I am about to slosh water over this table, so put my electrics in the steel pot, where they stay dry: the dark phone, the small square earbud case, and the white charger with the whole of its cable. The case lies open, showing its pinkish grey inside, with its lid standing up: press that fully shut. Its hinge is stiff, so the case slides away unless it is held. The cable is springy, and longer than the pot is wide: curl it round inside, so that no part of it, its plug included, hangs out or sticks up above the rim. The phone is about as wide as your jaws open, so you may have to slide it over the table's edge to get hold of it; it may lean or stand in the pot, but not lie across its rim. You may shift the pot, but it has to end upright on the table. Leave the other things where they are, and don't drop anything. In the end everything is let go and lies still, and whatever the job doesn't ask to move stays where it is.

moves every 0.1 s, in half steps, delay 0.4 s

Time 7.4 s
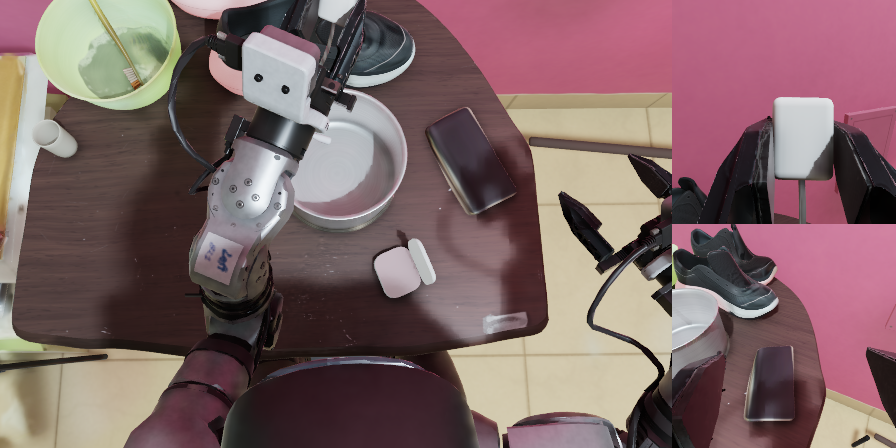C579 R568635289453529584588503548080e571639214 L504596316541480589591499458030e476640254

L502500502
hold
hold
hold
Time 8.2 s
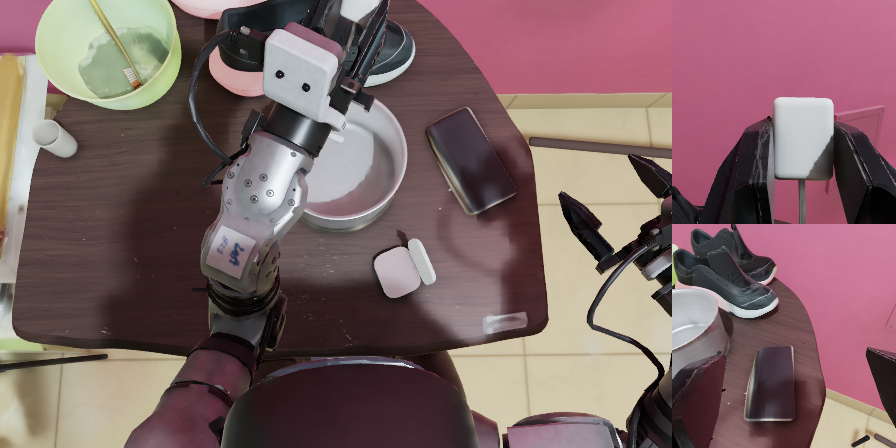C579 R568635289453529584588503548080e571639214 L508596316544480587589499455030e477640254

L486592486493496505490
L485602480495496505490
L485606478495498509490
L487604478496500512490
L492596483492510527490
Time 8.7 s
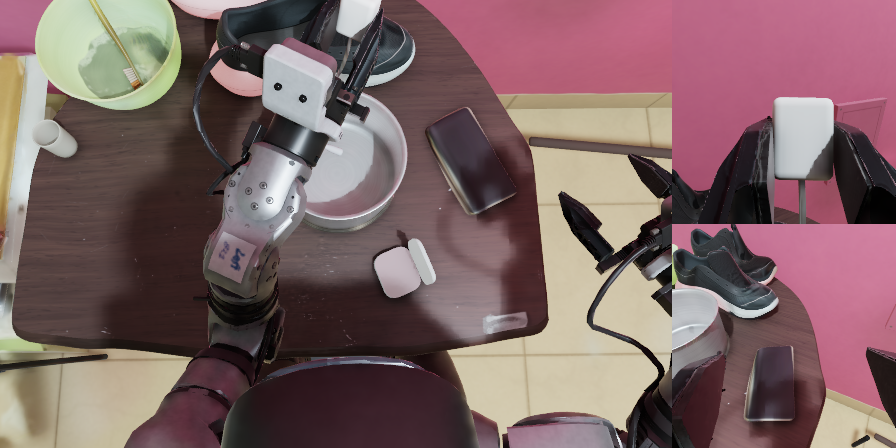C579 R568635289453529584588503548080e571639214 L506604316543483589590497456030e475644249

L498590488491518539490
L501586490489526551490
L499590492487528555490
L499588494480530556490
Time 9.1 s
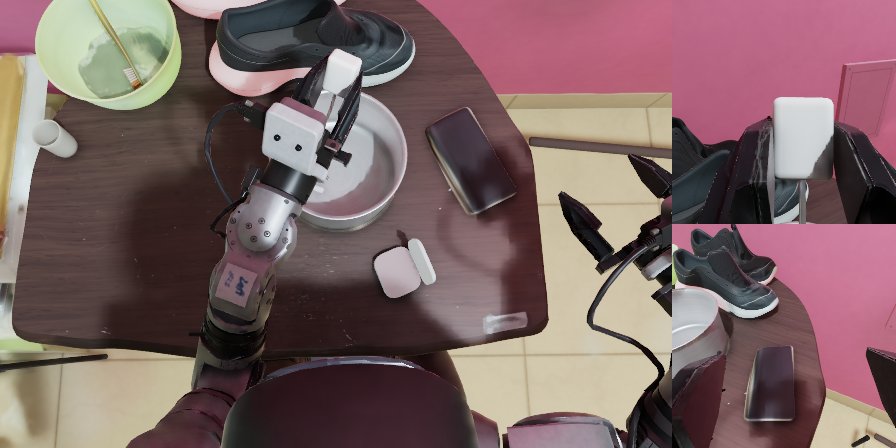C579 R568635289453529584588503548080e571639214 L504624312544492589590501456030e469651237

L494590499476528555490
L494594501470528557490
L489596505470526557490
L489598505470524555490
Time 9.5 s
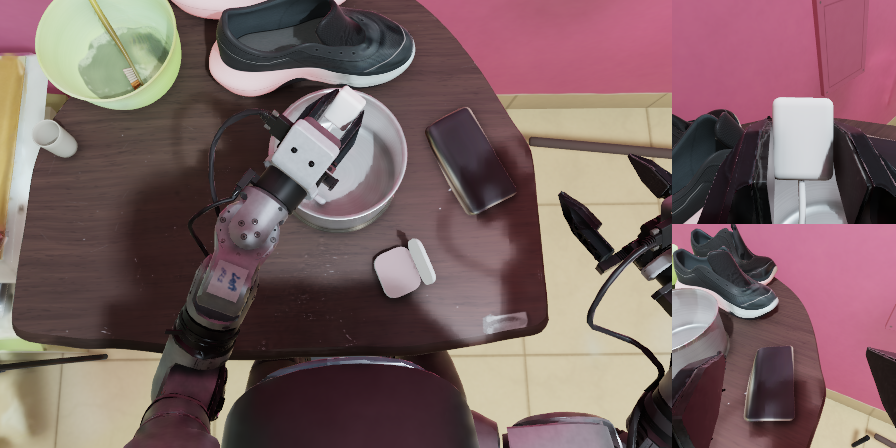C579 R568635289453529584588503548080e571639214 L505639310559513580577523440030e459649236

L487598506473522553490
L489594507475522551490
L491588509479522550490
L489578507482516542490
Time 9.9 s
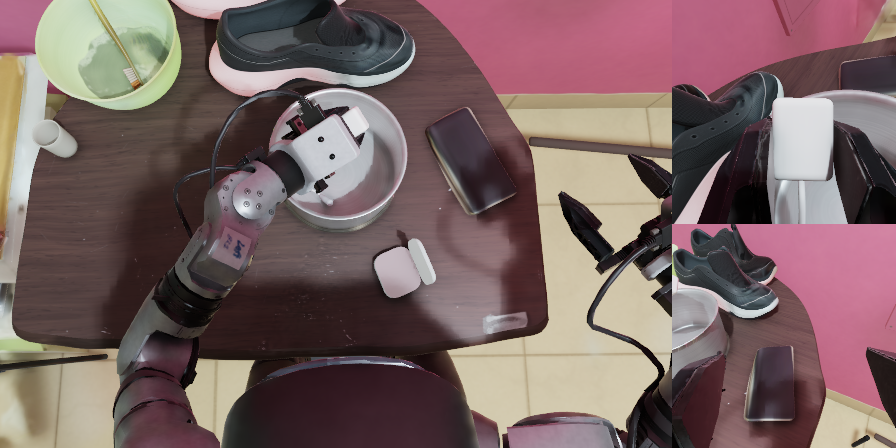C579 R568635289453529584588503548080e571639214 L506653310565544563552535422030e453643245

L487570504487510535490
L485560506490506531490
L487554506492504529490
L487546508495502525490
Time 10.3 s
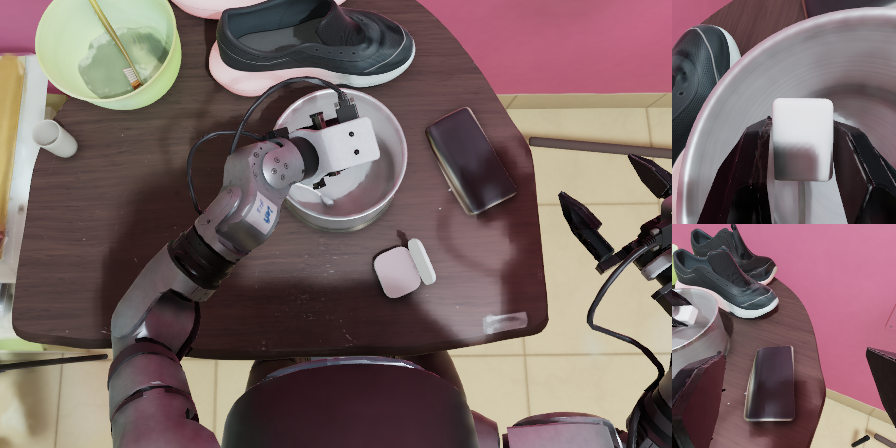C579 R568635289453529584588503548080e571639214 L507667310557569545527536411030e455637253

L487542508495502522490
L489522509498500514490
L488508511501496506490
L491496509
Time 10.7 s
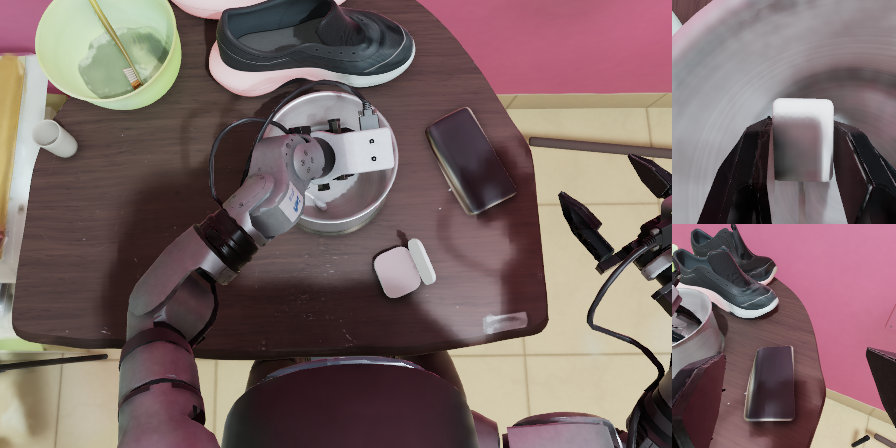C579 R568635289453529584588503548080e571639214 L508678310546581536514533407030e460635257

L492494511
L493494509
L491494509
L493494507
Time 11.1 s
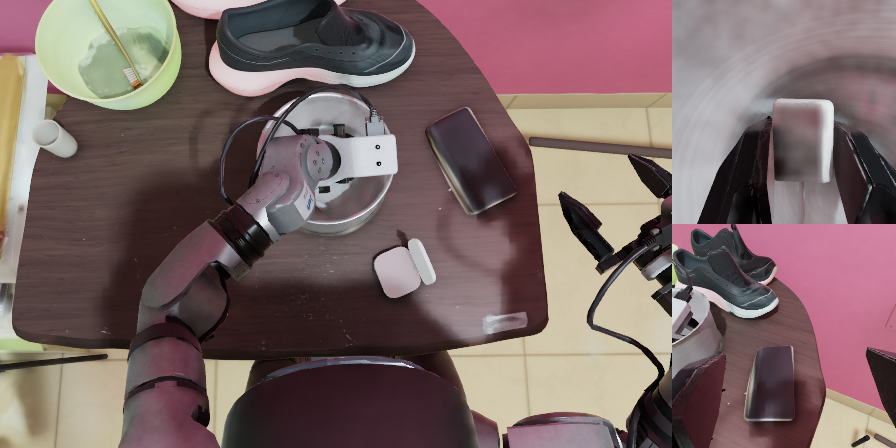C579 R568635289453529584588503548080e571639214 L507683309541585533509532406030e463634258

L497496506
hold
hold
hold
